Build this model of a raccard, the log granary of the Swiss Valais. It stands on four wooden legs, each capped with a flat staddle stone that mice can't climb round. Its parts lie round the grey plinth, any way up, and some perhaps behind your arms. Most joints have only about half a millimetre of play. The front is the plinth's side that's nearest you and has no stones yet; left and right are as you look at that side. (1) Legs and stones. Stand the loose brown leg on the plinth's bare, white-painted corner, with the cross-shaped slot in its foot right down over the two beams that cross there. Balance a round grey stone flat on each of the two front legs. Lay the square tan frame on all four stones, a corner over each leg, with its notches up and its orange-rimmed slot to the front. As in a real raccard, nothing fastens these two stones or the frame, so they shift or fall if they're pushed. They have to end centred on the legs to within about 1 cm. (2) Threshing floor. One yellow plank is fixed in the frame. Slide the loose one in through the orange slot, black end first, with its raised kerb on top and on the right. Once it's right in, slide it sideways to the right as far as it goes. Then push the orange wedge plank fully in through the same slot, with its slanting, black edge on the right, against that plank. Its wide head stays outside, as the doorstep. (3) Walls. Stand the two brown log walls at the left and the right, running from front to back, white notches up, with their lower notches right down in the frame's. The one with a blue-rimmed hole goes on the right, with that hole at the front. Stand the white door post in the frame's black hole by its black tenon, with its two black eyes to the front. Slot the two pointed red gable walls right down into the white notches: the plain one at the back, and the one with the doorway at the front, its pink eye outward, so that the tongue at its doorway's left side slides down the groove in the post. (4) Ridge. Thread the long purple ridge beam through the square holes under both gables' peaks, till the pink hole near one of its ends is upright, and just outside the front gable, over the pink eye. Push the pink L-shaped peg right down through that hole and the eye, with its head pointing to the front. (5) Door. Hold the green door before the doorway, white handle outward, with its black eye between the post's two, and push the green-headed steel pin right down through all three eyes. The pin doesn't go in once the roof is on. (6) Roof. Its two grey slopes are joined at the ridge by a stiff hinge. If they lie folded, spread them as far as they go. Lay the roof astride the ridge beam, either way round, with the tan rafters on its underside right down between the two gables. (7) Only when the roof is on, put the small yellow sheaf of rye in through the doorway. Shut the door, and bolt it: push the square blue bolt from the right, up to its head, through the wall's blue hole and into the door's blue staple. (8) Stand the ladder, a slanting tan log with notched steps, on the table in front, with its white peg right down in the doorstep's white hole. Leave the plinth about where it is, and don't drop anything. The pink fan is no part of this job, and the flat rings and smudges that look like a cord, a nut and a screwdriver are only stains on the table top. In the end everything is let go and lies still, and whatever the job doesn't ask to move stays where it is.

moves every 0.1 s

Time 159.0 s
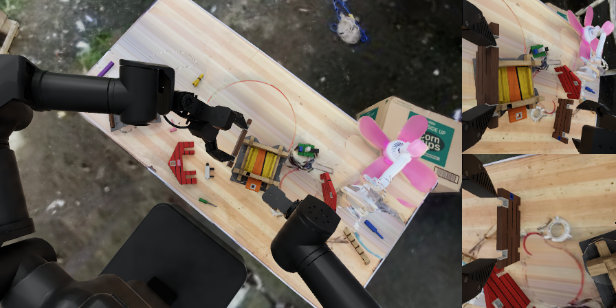C581 R560722225520597483565500576091e559611174 L510702287558580483460509409087e392628289

L513488485492496494490
L510497489494496495490
L510502489494496495490
L507506490494496496490
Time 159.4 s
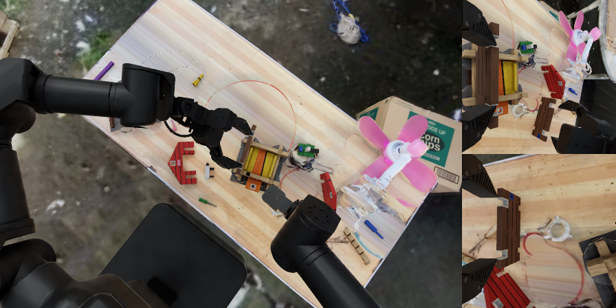C581 R560722225520597483565500576091e559611174 L514701281565573479467502406087e391631289

L505502495497498497490
L502503498
L502504499
L501506500
